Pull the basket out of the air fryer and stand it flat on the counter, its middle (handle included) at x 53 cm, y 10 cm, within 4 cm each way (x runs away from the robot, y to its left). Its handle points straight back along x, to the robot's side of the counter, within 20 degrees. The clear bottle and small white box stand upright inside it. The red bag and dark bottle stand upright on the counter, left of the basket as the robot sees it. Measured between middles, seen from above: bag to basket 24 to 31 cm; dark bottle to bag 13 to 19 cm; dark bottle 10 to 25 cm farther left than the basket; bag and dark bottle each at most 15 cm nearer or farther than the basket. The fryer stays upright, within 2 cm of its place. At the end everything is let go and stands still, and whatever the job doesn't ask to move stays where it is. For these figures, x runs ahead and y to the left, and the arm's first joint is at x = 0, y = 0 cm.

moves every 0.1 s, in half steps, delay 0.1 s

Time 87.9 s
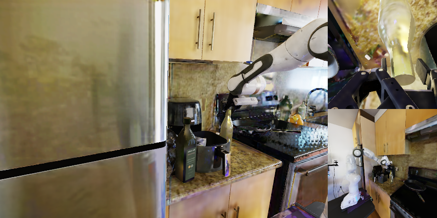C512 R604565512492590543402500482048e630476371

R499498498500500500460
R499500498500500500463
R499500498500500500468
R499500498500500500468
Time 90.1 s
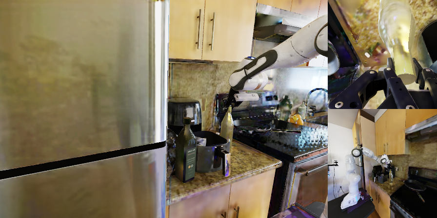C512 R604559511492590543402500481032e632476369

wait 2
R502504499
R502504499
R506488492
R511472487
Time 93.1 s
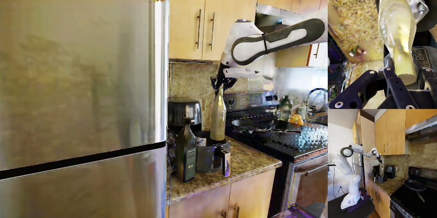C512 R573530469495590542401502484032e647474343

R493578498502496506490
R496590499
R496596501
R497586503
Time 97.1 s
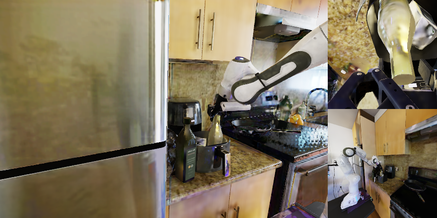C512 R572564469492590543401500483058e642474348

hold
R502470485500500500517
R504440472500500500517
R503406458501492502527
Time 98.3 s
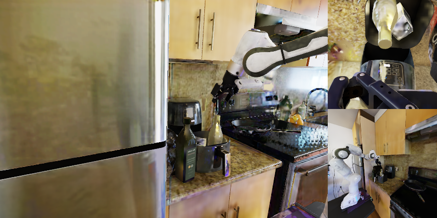C512 R570535457478589540414501450088e660478338

R480414473499440504500
R480420474501444504500
R481426478501448504500
R484440482501458504500
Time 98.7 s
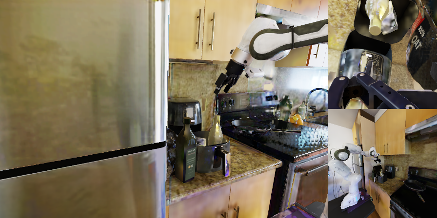C512 R568524453468589533429501429088e666480339

R486452487501464504500
R490466493499474504500
R491478496499482504500
R492486500499488504500
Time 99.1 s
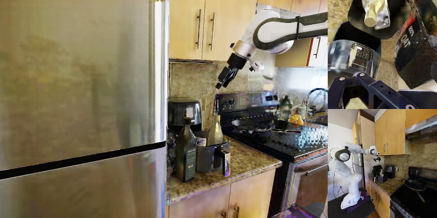C512 R567519452465589529438501422088e669481341

R494488502499490504500
R494490502499492504500
R494490502499492504500
R494490502501494502500
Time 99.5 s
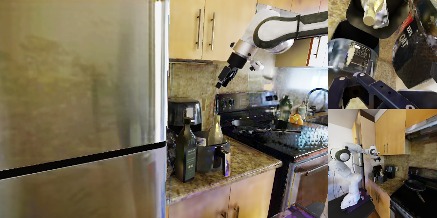C512 R567518452463589528439500420088e669481342

R496494501
R496496501
hold
hold
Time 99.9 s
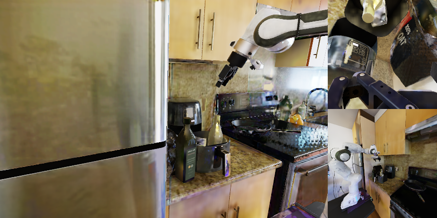C512 R567517451462588528441500419088e669481342

hold
hold
hold
hold
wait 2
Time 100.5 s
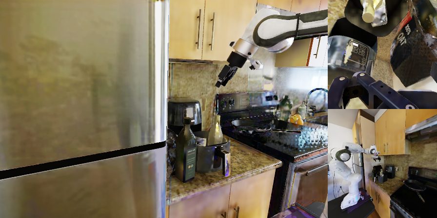C512 R566518452462588528441500419088e668481342

hold
hold
hold
hold
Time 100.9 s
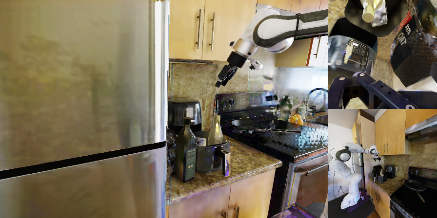C512 R566517452462588528441500419088e668481342

hold
hold
hold
hold
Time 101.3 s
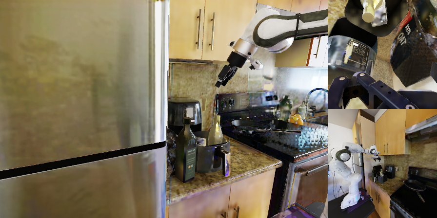C512 R566517452462588528441500419088e668481342

hold
hold
hold
hold
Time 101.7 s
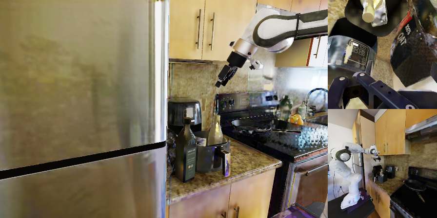C512 R566517452462588528441500419088e668481342

done
